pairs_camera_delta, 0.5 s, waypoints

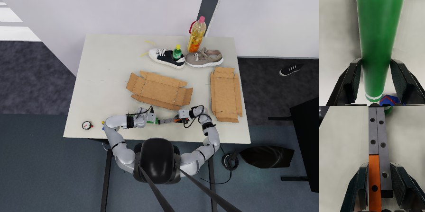R 108 86 1004, -76 33 56, -16 -93 33, 26. L -120 81 997, -14 25 96, -9 96 -26, 39. Camera 1000, 2 -33 -95

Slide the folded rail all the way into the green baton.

R: position x=-11 y=-10 z=+4 rotation rx=+0.0 ry=+0.3 rz=+1.1 grip=-26 | L: position x=+0 y=+2 z=+0 rotation rx=-0.4 ry=+0.2 rz=-0.1 grip=-39
